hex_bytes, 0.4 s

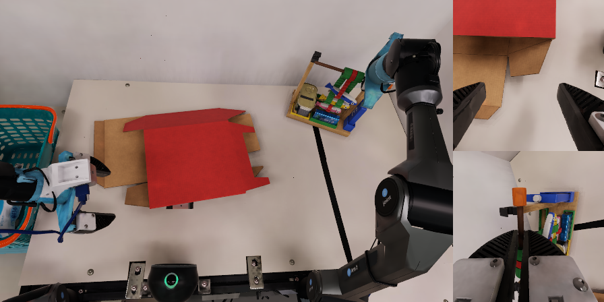R 414 480 490, 29 77 56, -25 63 -74, 7. L -212 622 207, 58 79 19, 25 5 -97, 92. Camera 711, 9 88 47, 99 -10 0

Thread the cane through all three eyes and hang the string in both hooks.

80880C8107F27F47F8FFF800800800800800800008
